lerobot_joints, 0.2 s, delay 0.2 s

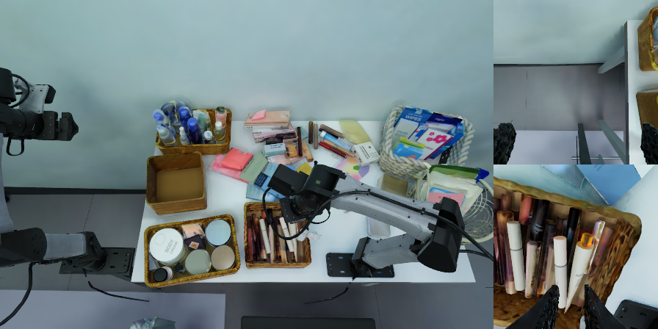R joints 62 79 65 -71 1 46, 115 -186 128, 6 6 -100, 27 -96 -4, 22. L joints 12 76 98 -84 7 10, 275 442 303, 48 -1 -88, 0 -100 1, 94. Camera -153 -43 950, 46 -1 -89, 2 -100 2
{"right_j1.pos": 62.3, "right_j2.pos": 79.3, "right_j3.pos": 65.4, "right_j4.pos": -71.2, "right_j5.pos": 1.4, "right_j6.pos": 46.0, "right_grip.pos": 24, "left_j1.pos": 12.2, "left_j2.pos": 76.2, "left_j3.pos": 98.4, "left_j4.pos": -83.5, "left_j5.pos": 6.6, "left_j6.pos": 10.4, "left_grip.pos": 100}

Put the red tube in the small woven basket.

{"right_j1.pos": 35.1, "right_j2.pos": 82.9, "right_j3.pos": 68.8, "right_j4.pos": -69.0, "right_j5.pos": 10.0, "right_j6.pos": -3.3, "right_grip.pos": 23, "left_j1.pos": 12.2, "left_j2.pos": 76.2, "left_j3.pos": 98.4, "left_j4.pos": -83.5, "left_j5.pos": 6.6, "left_j6.pos": 10.4, "left_grip.pos": 100}
